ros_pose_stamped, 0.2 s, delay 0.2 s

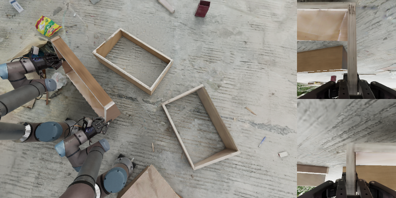R 235 10 126, 81 -26 -52, 30 95 -1, 19. L 412 476 216, 81 -25 -53, 30 95 0, 19. Camera 345 -234 1038, 16 10 -98, 54 -84 0
right_pose: {position: {x: 0.2353, y: 0.0105, z: 0.1257}, orientation: {x: 0.129, y: 0.862, z: -0.077, w: 0.484}}
right_gripper: {position: 0.0190}
left_pose: {position: {x: 0.4124, y: 0.4760, z: 0.2160}, orientation: {x: 0.131, y: 0.863, z: -0.074, w: 0.482}}
left_gripper: {position: 0.0190}

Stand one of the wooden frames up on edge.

right_pose: {position: {x: 0.2346, y: 0.0104, z: 0.0909}, orientation: {x: 0.133, y: 0.856, z: -0.078, w: 0.493}}
right_gripper: {position: 0.0000}
left_pose: {position: {x: 0.4110, y: 0.4768, z: 0.1830}, orientation: {x: 0.134, y: 0.855, z: -0.077, w: 0.495}}
left_gripper: {position: 0.0001}
